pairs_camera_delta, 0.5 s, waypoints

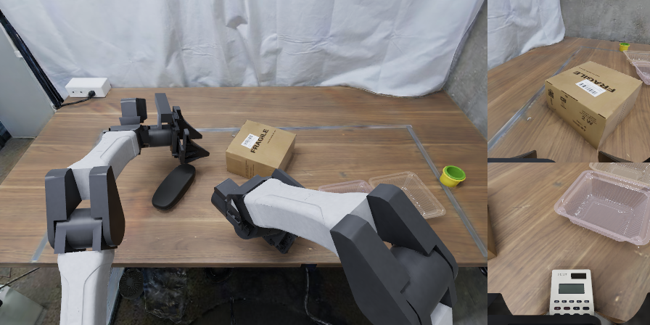R 95 167 690, 59 10 80, 64 54 -54, 51. L -119 -48 820, 92 -10 39, 35 67 -65, 74. Camera 638, -1 -69 -73

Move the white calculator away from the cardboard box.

R: position x=-4 y=+1 z=+7 rotation rx=+1.0 ry=+0.2 rz=-0.3 grip=-6
